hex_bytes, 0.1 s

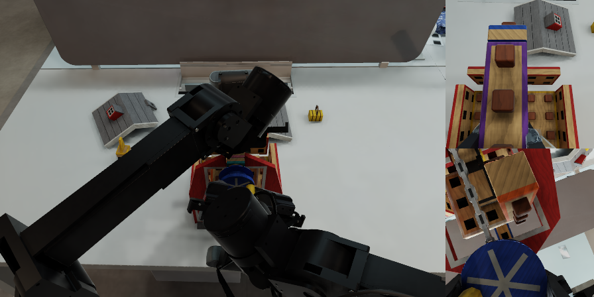R 9 456 298, -19 47 86, -93 -37 0, 59. L 7 451 421, 1 72 70, 100 -1 -1, 31. Camera 701, -3 77 64, 100 3 0

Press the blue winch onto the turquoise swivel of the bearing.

8148057FE7ED81B80F2E5800800800800800800502
